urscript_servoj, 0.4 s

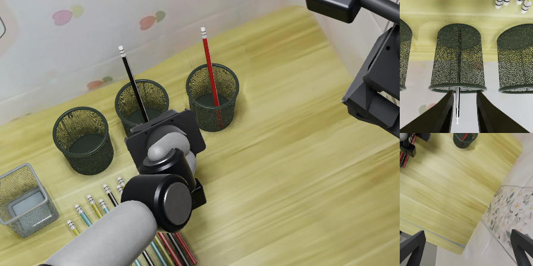R joints -105 54 -79 -105 106 71 12, 397 -150 412, 31 1 -95, 62 -76 20, 89. L joints -56 26 -81 -84 -78 3 -54, 558 62 114, 68 11 -72, -17 99 -1, 24. Camera 189 111 872, 40 -14 -90, -33 -94 0
servoj([-1.8392, 0.9343, -1.3859, -1.8350, 1.8550, 1.2342, 0.2145]) # right
rq_move(2) # right
servoj([-0.9815, 0.4565, -1.4127, -1.4646, -1.3631, 0.0551, -0.9359]) # left
rq_move(187) # left

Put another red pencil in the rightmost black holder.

servoj([-1.8358, 0.9431, -1.3882, -1.8436, 1.8473, 1.2305, 0.2110]) # right
rq_move(1) # right
servoj([-0.9865, 0.5004, -1.3614, -1.4914, -1.1171, -0.1550, -0.9652]) # left
rq_move(184) # left
